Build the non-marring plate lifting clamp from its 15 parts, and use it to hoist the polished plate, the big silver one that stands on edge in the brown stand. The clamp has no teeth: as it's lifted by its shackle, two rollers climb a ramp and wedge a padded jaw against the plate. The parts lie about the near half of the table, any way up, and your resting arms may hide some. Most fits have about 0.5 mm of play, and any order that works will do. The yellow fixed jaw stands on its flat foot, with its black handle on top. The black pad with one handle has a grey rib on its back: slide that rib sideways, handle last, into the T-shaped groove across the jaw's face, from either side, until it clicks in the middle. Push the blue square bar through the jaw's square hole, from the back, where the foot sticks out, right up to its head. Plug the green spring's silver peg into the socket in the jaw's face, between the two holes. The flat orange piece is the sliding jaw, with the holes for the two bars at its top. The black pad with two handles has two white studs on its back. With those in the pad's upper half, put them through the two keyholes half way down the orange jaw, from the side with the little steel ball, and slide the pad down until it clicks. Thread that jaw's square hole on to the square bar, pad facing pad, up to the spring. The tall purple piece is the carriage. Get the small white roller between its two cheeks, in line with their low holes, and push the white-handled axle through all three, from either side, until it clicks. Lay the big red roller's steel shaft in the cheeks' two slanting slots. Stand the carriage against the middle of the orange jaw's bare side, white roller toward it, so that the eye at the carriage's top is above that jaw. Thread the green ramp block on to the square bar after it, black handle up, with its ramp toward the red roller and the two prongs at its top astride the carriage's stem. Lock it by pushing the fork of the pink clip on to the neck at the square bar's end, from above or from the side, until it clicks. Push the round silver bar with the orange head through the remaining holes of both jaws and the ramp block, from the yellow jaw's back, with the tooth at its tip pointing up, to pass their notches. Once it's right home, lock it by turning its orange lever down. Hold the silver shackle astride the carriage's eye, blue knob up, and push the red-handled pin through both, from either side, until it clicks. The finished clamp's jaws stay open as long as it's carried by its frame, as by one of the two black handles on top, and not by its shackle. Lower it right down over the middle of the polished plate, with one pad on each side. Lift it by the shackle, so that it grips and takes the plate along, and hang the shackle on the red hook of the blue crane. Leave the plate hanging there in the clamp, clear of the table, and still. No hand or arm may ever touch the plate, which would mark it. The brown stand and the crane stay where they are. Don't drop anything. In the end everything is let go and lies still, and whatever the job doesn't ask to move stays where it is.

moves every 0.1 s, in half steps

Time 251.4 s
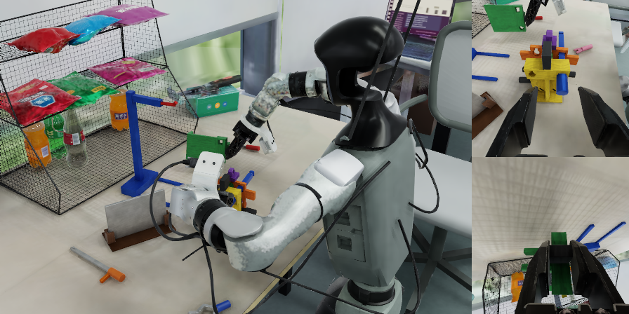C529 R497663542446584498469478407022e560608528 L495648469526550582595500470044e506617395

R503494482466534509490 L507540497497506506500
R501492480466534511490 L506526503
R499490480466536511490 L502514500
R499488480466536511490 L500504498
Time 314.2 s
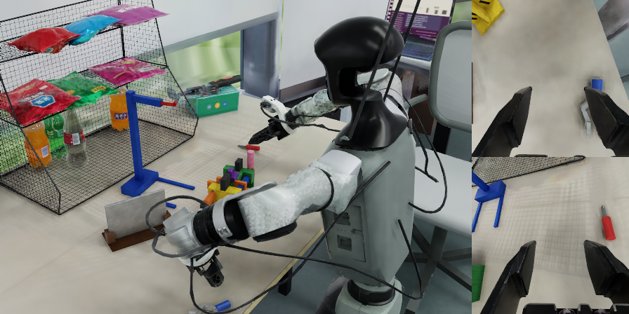C529 R515660555423561519544530585054e587610530 L491663430517588544557528423057e511600392

R534520558521506479500e502516500 L501490456475498488500
R534520556523504479500e502518500 L499488455475498490500
R522506544518502487500 L495490467483498493500
R514500539518502490500 L496496473486498496500
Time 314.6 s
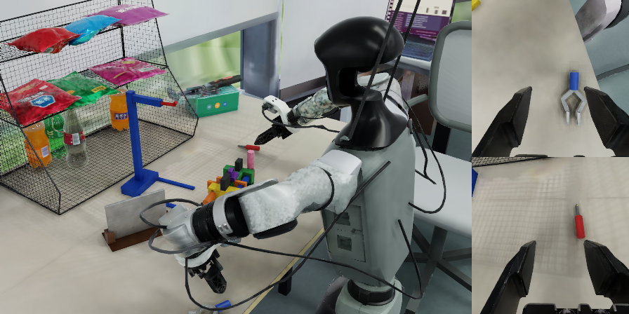C529 R520664563430566527548516586054e586612530 L492663424523591533557515419057e512599393

R511510532513502492500 L495502479488498498500
R510510530511500494500 L497504481488498498500
R512510528511500494500 L495506481490496499500
R511508524509500495500 L496506483492498499500
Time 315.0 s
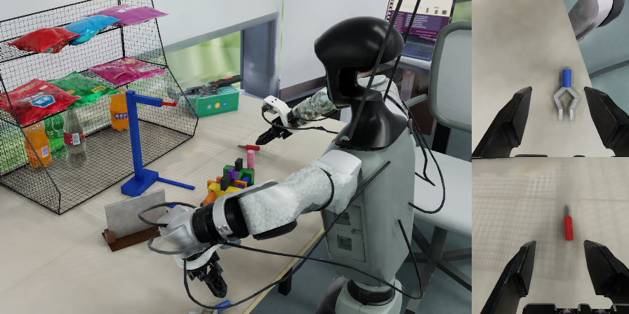C529 R521666567432567530549510587054e585613530 L492663422525592529558510419057e511600392

R509508522509502495500 L496504483492498499500
R509508520509502495500 L496504483490498499500
R509508520509500495500 L496506483490498497500
R508506517507500495500 L494504485492498499500
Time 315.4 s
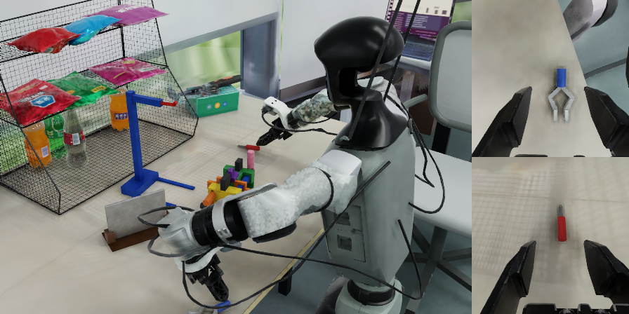C529 R521667569433567533549506587054e584614531 L493665421528593525557505418057e511601392

R506504513 L492500489
R507500507 L491498491
R507502505 L491496493
R508502503 L491496493
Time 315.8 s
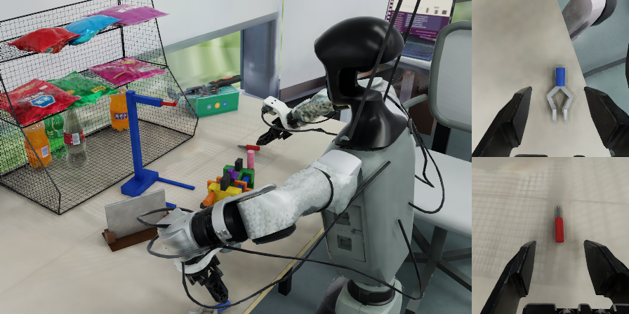C529 R521667570434567534549505587054e583615531 L493665420528593524558504418057e511601392

R507502505 L493498493
R506500503 L494498497
R506500503
R504502503
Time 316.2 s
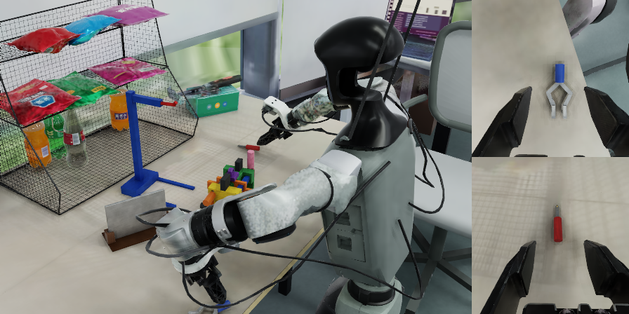C529 R522667571434567534549504587054e583614531 L492665420527593523558504419057e511601392

hold
hold
hold
hold
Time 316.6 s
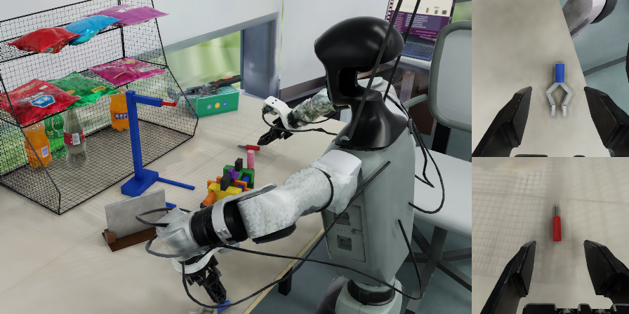C529 R522667571434567534549504587054e583615531 L492665419527594523558504419057e511601392

R489514506500500500476 L508520503500498500475
R480526511498500498476 L514538504500498498475
R480522513500502498487 L514540502500500498485
R486522514 L514536500
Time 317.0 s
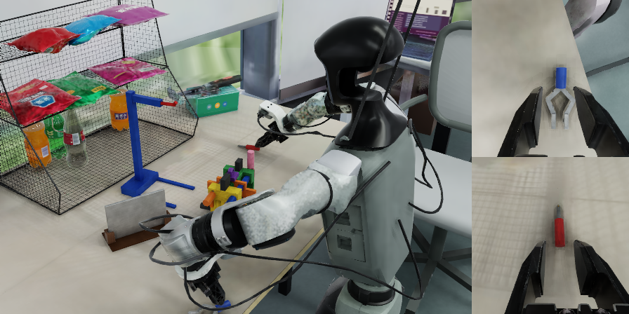C529 R519671572435568534549504587031e579618530 L493669420527593524559504419033e511603392

R486518514 L512528500
R480518509 L512526502
R486508510 L512518502
R490506511 L510518501
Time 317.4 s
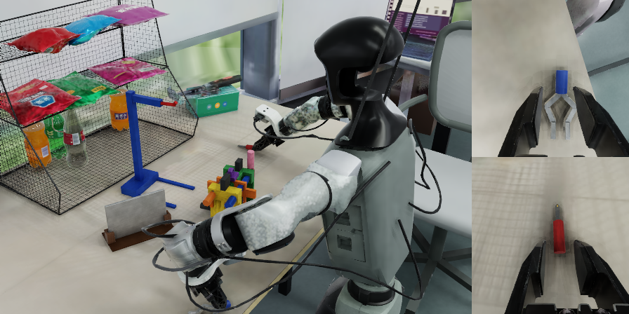C529 R517675574436568534550504586031e575621530 L494672421526594524559504419033e510605392

R489506508 L512520502
R487506506 L512520502
R489506508 L510514499
R487508508 L508510499
